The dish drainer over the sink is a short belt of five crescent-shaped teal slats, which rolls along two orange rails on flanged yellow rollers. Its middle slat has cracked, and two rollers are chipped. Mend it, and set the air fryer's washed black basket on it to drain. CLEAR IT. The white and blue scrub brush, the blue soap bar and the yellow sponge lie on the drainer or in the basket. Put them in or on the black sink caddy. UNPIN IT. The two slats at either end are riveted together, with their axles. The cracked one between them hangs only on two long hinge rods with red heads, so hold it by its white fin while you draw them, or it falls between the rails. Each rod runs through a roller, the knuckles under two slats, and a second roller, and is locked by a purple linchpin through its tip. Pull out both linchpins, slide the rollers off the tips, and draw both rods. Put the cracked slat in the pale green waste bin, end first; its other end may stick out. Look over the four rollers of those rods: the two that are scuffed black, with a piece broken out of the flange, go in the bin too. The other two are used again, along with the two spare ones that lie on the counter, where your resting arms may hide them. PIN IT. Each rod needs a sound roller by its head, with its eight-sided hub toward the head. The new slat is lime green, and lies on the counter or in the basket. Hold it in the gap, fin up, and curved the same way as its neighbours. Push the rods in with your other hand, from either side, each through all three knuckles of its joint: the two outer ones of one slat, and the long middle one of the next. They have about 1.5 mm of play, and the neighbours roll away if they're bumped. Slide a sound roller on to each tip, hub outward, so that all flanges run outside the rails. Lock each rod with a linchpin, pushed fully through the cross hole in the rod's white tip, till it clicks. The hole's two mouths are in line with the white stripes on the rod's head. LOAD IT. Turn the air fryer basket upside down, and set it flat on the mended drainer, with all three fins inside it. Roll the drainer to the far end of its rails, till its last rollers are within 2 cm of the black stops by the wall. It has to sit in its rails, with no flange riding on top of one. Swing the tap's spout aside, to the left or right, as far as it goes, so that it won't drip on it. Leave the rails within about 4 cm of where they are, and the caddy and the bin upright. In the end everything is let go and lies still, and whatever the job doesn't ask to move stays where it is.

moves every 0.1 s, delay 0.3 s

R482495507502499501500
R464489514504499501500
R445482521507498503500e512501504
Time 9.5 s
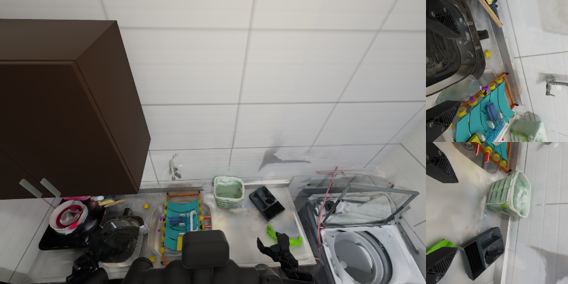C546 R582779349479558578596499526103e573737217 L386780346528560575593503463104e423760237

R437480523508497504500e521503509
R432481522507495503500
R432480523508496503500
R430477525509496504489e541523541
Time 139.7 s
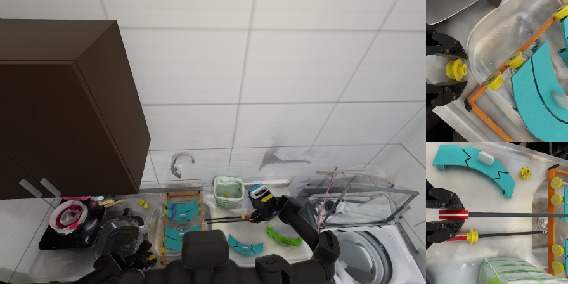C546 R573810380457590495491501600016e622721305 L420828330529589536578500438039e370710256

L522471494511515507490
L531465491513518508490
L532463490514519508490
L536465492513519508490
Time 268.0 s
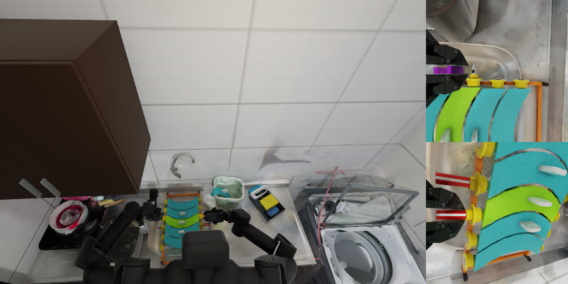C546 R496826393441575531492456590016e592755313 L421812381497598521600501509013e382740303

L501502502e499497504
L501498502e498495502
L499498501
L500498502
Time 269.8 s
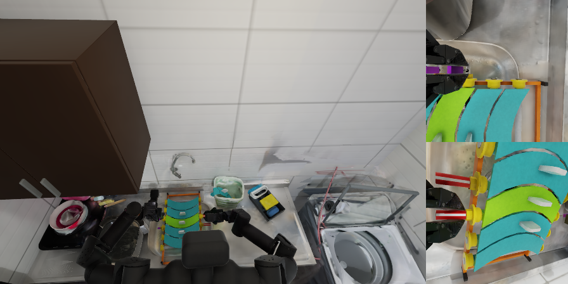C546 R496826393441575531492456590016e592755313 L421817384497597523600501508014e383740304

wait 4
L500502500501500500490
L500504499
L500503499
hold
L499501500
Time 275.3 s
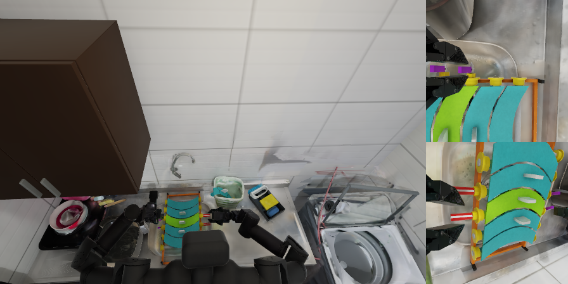C546 R505811386436571529506467594032e605749304 L421810383498594533600499508029e378734297

R539497459489516516506e529474442 L492491490505501502507
R538498459490516516500e525468445 L493500492
R532499463492513514500 L498503497
R527500469493511510500
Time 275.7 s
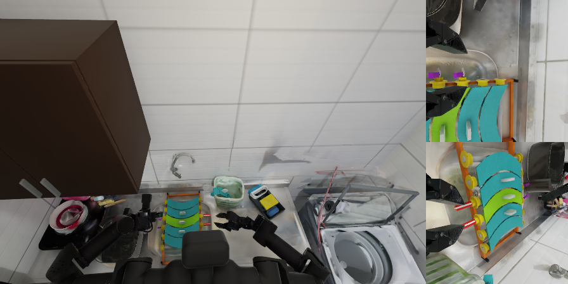C546 R516801375428560534530484594036e616741289 L417800382498586550600499506061e370722287

R514502482496506505500
R504504490
R499500498
hold
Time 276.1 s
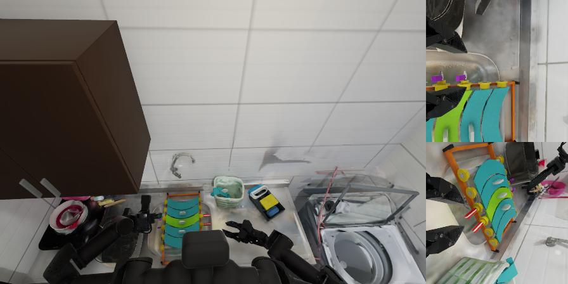C546 R528800362424550543549500587039e623730274 L416800381497586550600500506062e369720286

hold
Le503512495
Le508525491
Le511533489
Le514535489
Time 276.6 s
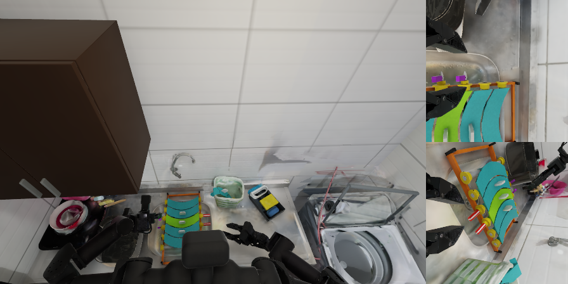C546 R528800362424550542549500587039e623729273 L416800381497587550600501505062e370722285

Le517537489
L497499500e521540490
L497500499e524541491
L497500499e527541492
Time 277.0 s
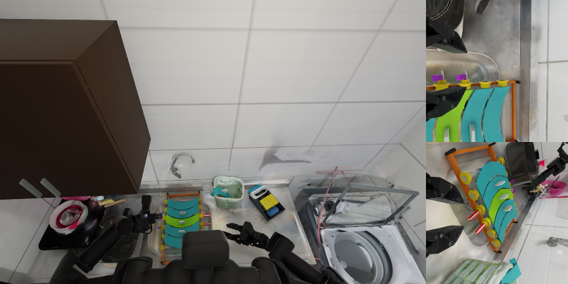C546 R528800362424550542549500587039e623729273 L417800381498587550600500505062e374733283

L497501499e529541494
L497500499e525533496
L498500499
L497501499
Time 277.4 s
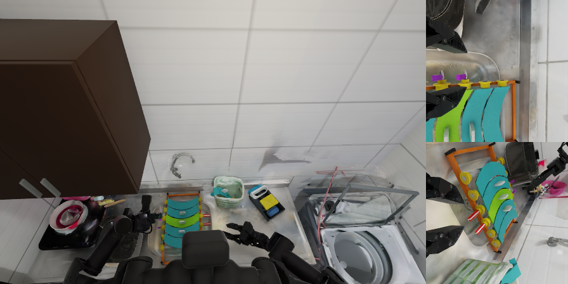C546 R528800362424550542549500587039e623729273 L417800381497587550600500505062e380743281

L497501498
hold
hold
hold
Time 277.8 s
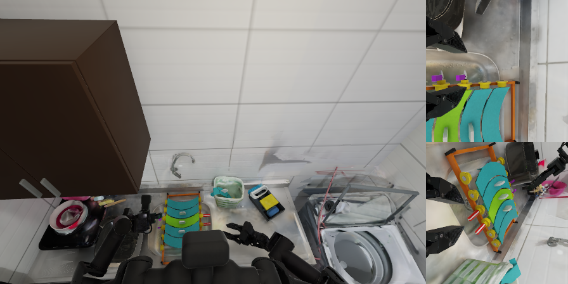C546 R528800362424550542549500587039e623729273 L416800381497587550600500506062e383748281

hold
hold
hold
hold
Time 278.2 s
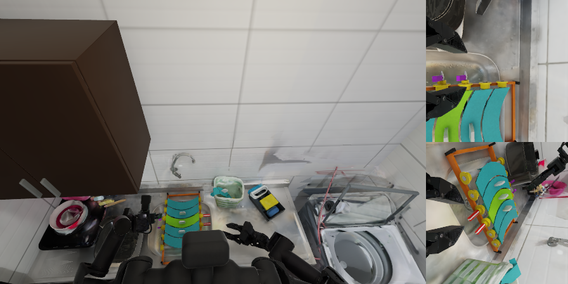C546 R528800362424550542549500587039e623729273 L416800381497587550600500506062e384749280

L485496503
L470492507500501500500
L452489510
L444489511
L439493512500500501500
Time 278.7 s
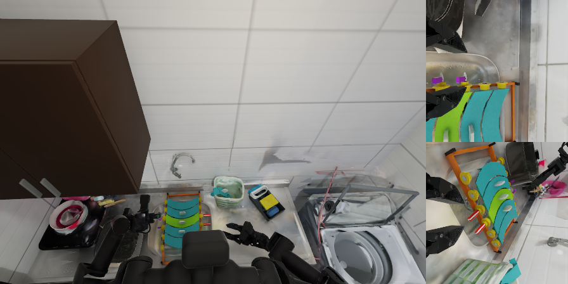C546 R528800362424550542549500587039e623729273 L413799382498587550600499505062e383748281

L439497512e480467501
L441500512500501501500e480465501
L441503510
L455506506
